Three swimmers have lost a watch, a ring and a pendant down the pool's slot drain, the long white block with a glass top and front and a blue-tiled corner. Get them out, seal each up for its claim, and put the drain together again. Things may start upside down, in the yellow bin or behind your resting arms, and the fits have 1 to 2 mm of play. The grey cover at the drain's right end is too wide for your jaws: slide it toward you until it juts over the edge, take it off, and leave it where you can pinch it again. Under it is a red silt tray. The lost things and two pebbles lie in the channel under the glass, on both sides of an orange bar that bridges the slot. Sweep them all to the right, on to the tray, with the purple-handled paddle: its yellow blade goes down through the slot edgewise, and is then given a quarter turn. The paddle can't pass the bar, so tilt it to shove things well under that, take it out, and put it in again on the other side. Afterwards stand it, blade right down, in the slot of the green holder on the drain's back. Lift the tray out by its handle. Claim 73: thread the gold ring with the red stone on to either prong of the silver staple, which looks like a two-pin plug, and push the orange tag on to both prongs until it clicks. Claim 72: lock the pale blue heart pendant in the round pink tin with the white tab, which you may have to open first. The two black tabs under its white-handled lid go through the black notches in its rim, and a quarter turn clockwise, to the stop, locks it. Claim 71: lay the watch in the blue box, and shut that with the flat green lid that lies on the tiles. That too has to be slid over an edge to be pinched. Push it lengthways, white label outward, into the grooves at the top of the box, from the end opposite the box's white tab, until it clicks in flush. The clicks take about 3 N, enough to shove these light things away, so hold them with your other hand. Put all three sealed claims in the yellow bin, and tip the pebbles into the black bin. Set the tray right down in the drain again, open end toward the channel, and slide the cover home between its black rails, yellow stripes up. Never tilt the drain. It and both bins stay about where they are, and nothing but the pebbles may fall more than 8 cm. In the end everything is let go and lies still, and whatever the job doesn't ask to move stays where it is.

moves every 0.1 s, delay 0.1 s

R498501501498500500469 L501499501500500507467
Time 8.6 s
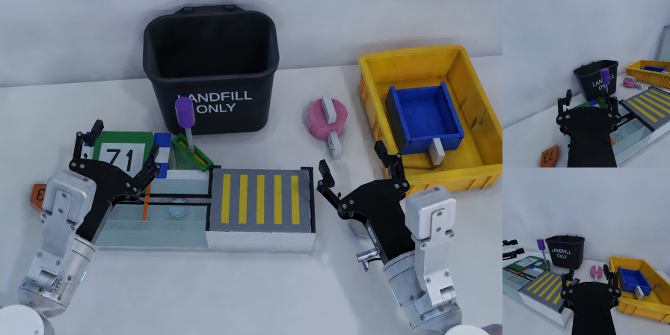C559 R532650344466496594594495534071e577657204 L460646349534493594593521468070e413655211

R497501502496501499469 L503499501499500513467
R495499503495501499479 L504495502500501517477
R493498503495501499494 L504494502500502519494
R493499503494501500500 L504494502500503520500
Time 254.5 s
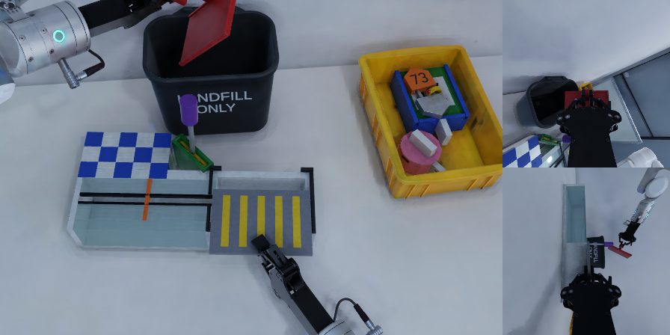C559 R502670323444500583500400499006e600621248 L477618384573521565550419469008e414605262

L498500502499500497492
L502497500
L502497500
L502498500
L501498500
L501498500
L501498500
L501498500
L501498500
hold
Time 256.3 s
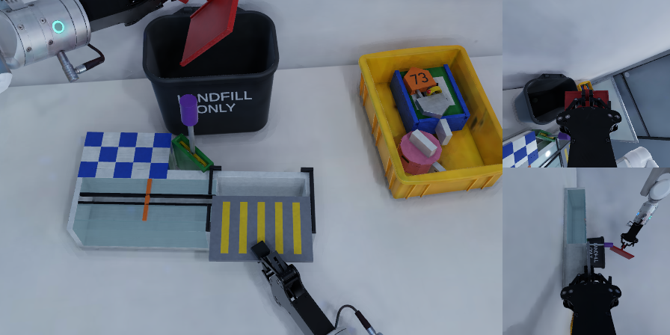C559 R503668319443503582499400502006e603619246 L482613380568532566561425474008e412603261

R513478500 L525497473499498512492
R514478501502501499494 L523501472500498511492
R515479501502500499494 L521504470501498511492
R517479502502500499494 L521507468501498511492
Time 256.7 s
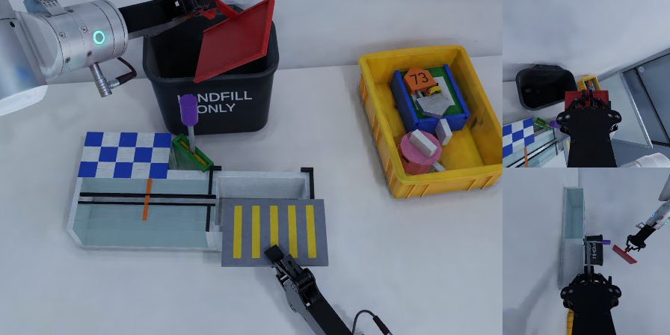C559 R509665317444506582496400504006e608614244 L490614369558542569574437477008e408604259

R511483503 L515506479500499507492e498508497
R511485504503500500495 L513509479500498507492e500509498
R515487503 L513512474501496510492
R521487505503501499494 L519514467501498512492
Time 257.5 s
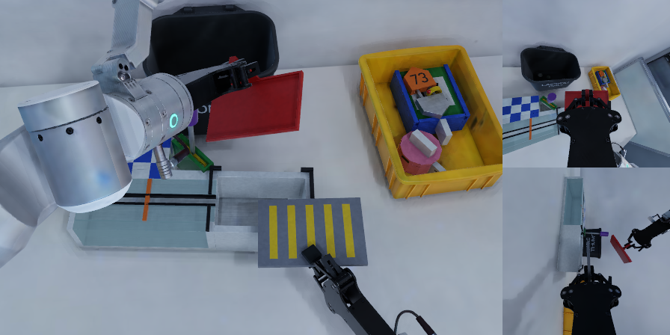C559 R521663317444508582493400505006e615607236 L498624351538554575590460484008e409607259

R521489506 L514525480500497513492
R523489506503500500494 L511530484500495515492
R520490506504501500494 L512526486499498511492
R521491507503501500495 L510527491499497511492
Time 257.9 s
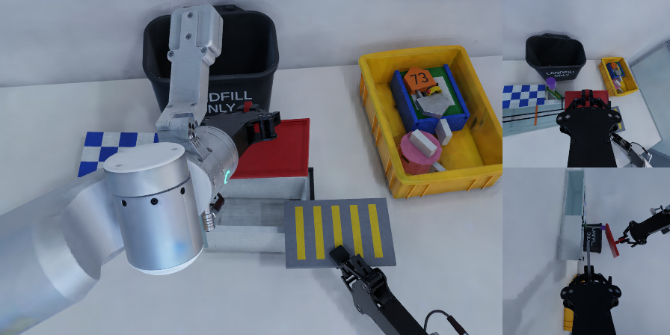C559 R529663317444508583492400505006e618604232 L501633345525559576596475488008e415609261

R522492506 L505531495499495514492
R521492507503500500494 L509528495499497512492
R518492507504500501494 L505523498499497511492
R517492507504500502495 L502521500498497510492e519491508
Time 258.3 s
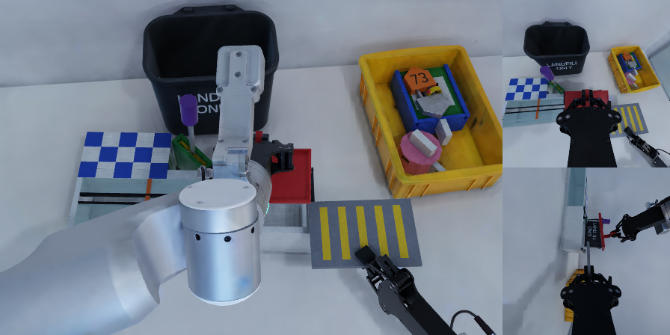C559 R537663317444507582493400504006e620602228 L503645344508564577600493495008e423609264

R517494506503501501494 L503519500498497509492e518488508
R513494505503501501494e503501493 L500511503500497508492
R506492505504500503494 L501509502500499505492
R503491504504500503494 L501508501500499503492
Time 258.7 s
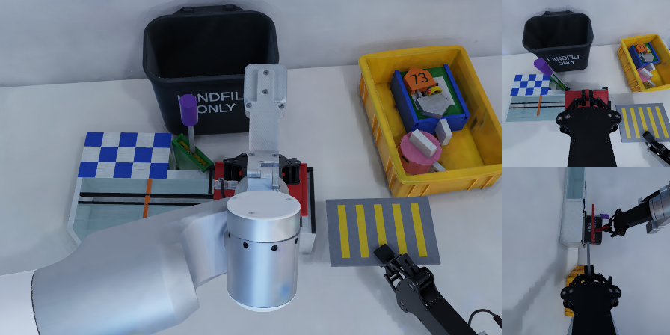C559 R542664317444505583495400503006e621602227 L503650344500565576600502498008e428606266

R500491504503500503494 L500508501e504489503
R499489505503500503495 L501509500500500502492e503486504
R499490505503500503494 L499505503501500503492
R499490504503500503494 L500505502
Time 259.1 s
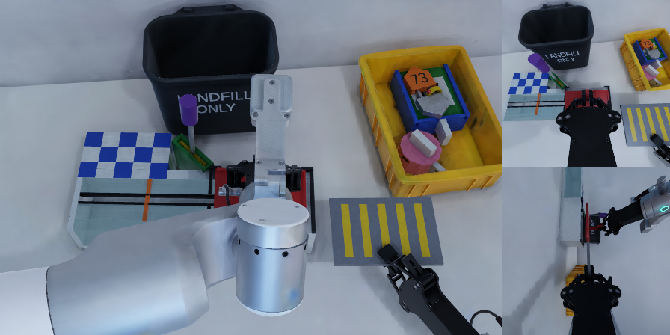C559 R542664318444503583497400502006e620602227 L503653344499565576600504499008e429604267

R499490504503500503494 L500505501
R499490504503500502494 L500503501e503492502
R499490504503500501495 L500502501e503491502
R499490505503500501494 L500497503
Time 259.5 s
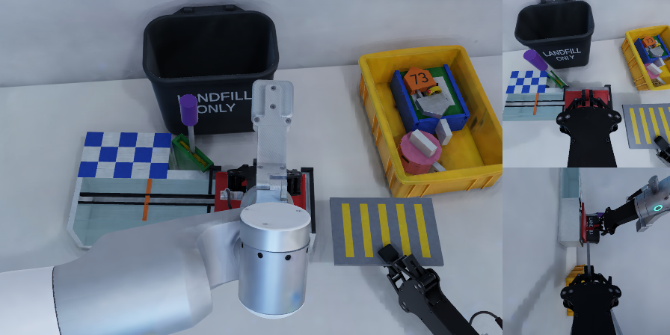C559 R542664317444502583499400502006e620603227 L503655343498565576600504499008e430603267

R499490505503500501495 L500498502
R499490504503500501495
R499490504503500501494
R499490504503500501494
R499490504503500501494
R499490504
R499490505
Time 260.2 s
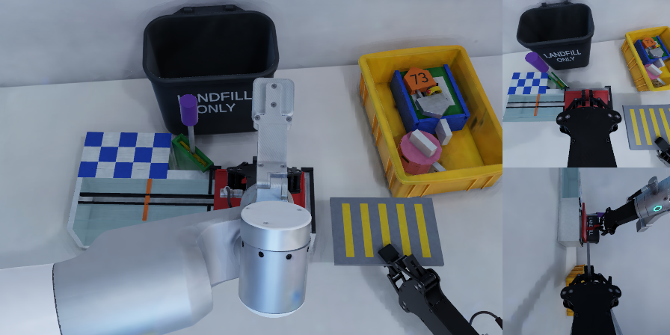C559 R542663318444501583499400501006e620603227 L503654344498565576600504499008e430602267

R499493504
R499495503
R499495502
R499495502
R499495502
R499495502
R499495502
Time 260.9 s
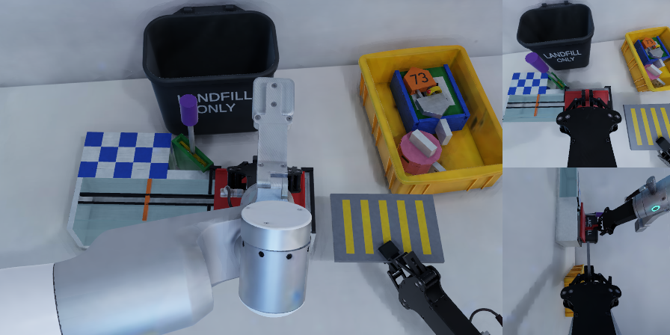C559 R542662318444500583499400500006e620603227 L503654344498565576600504499008e430602267

R499496501
R500498501
hold
hold
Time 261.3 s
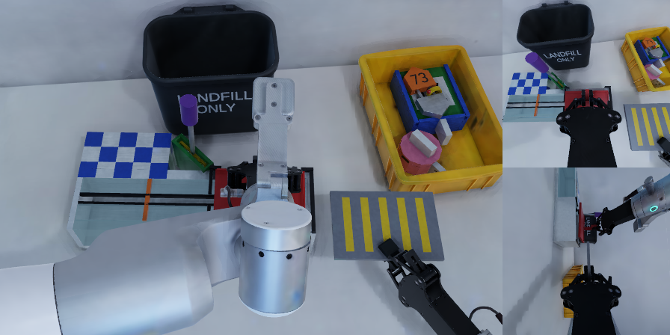C559 R542661318444500583500400499006e620603227 L503654344498565576600505499008e431602267

L500503501501500502492
L500505502503499504492
L500508501502499503492
L500511499e504494502
L499508499e501493501
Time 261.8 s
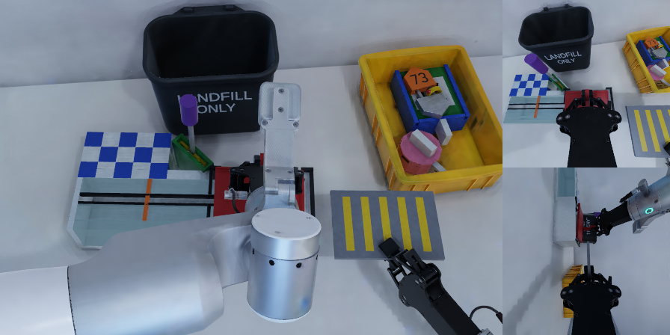C559 R542661319444500583500400499006e620603227 L504657344496563577600507500008e432602268

hold
L502500497499500500492
L505501494
L504501495498500499492
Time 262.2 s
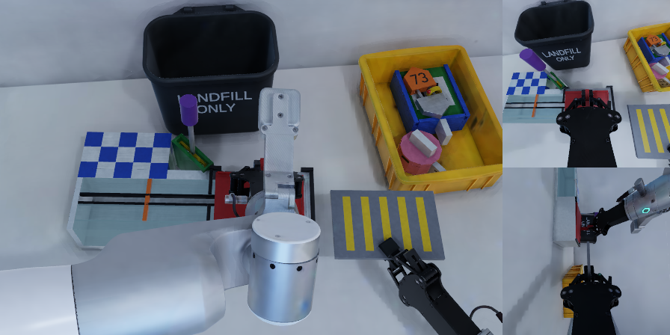C559 R542661319444500583500400499006e620603227 L504658344495563577600508500008e433600268

L503500496e501492501
L501501498e500492501
L501504498499501500492
L501507499498501498492
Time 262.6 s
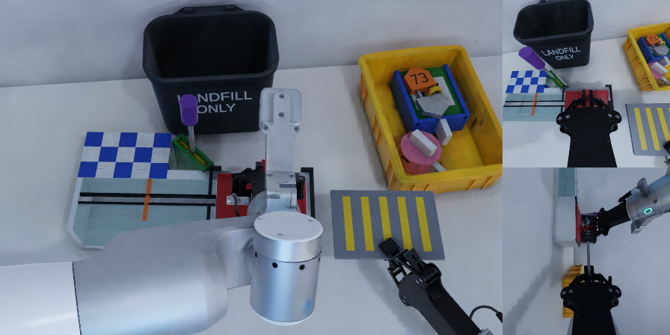C559 R542661319444500583500400499006e620603227 L504658343496564577600507500008e433599268

L500508499497501498492
L500509499496501498492e498494500
L499509499496500497492e498493501
L499507499497500498492
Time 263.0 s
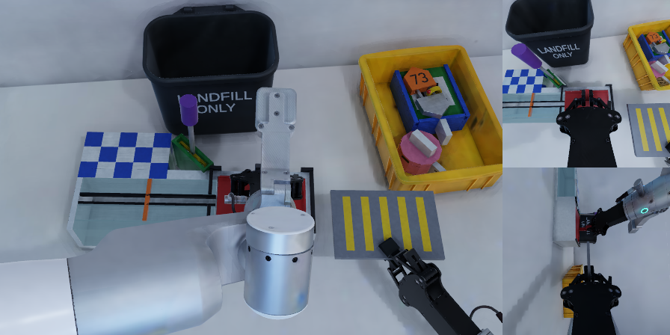C559 R542661319444500583500400499006e620603227 L504660344498567574600504499008e432598268

L500505499
L500503498
L500503498
L500503498
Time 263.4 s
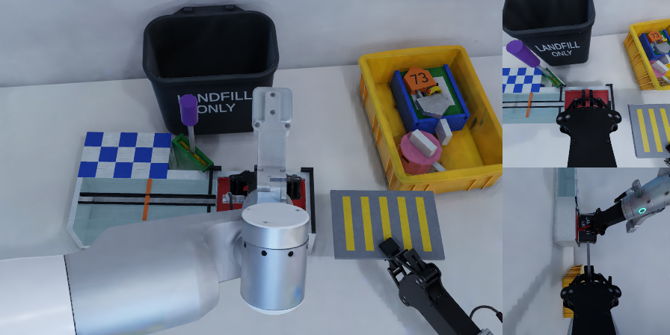C559 R542661319444500583500400499006e620603227 L504661344499568573600503499008e432598268

L500502498
L500502498
L500502498
L500502498
L500502498
L500502498
L500502498
L500502498
L500502499
L500510499497501499492
L499518499494501497492
L500523500495500497492
L501522499497500499492
L501514499
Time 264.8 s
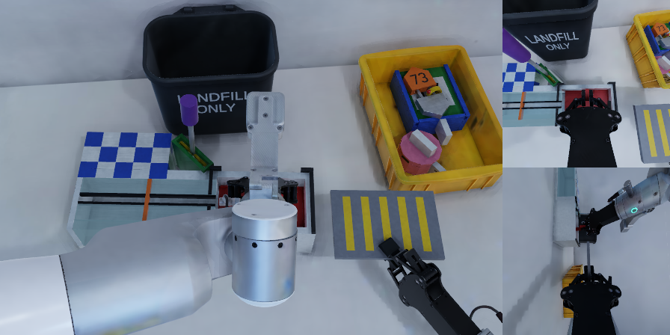C559 R542661319444499583500400499006e620603227 L504668344501572569600500498008e432600268

L501511500498500500492
L502512500
L501512500
L501508500499500500492
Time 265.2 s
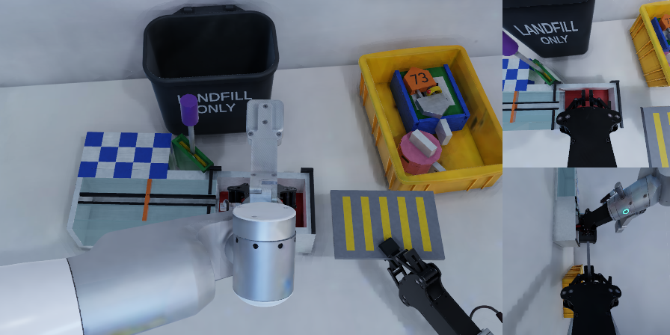C559 R542661319444499583500400499006e620603227 L504672344501573568600500498008e433601268

L501507500
L501508500498500500492
L501509500
L501509500
